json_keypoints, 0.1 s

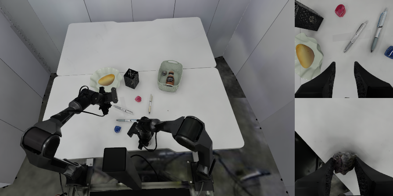R 161 -39 20, -4 -4 -100, 88 -48 -2, 37. L 346 164 152, 38 -16 -91, -92 -16 -36, 33. Camera -124 -49 963, 52 0 -86, -2 -100 -1
{"right": {"points": [165.9, -34.3, 140.2, 135.8, -25.8, 20.9, 185.8, -53.2, 20.0]}, "left": {"points": [299.4, 182.6, 261.1, 321.2, 159.2, 142.4, 369.9, 167.9, 161.5]}}

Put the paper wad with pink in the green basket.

{"right": {"points": [167.7, -34.6, 141.3, 154.6, -33.8, 21.6, 172.1, -43.5, 21.3]}, "left": {"points": [299.2, 182.6, 261.1, 321.5, 159.4, 142.6, 369.2, 167.8, 161.3]}}
